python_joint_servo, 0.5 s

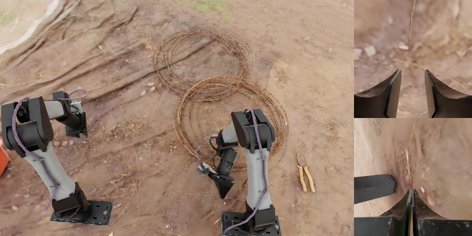R joints 14 139 61 -67 -29 -100, 118 -228 247, -81 30 -50, 58 29 -76, 1. L joints 23 116 65 -23 5 8, 340 441 279, 27 1 -96, 23 -97 5, 36. Camera -102 -26 1157, 55 2 -84, 7 -100 3
right.servo_j([0.244, 2.423, 1.056, -1.162, -0.507, -1.739])
right.gripper.move(0.001)
left.servo_j([0.397, 2.031, 1.128, -0.409, 0.092, 0.142])
left.gripper.move(0.036)

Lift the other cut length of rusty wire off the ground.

right.servo_j([0.279, 2.557, 1.114, -1.323, -0.565, -1.842])
right.gripper.move(0.000)
left.servo_j([0.397, 2.035, 1.131, -0.397, 0.092, 0.142])
